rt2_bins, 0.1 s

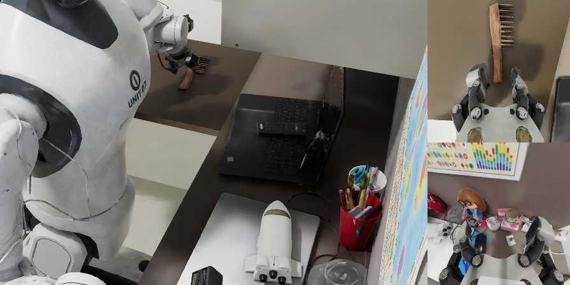R 459 -347 276, 94 25 -25, 25 -97 1, 120. L -43 644 62, -3 56 -83, 99 11 3, 48. Camera 536 -710 967, -26 72 -64, 94 34 0

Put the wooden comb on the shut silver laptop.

0 128 128 128 128 128 128 0 127 130 128 128 128 128 154
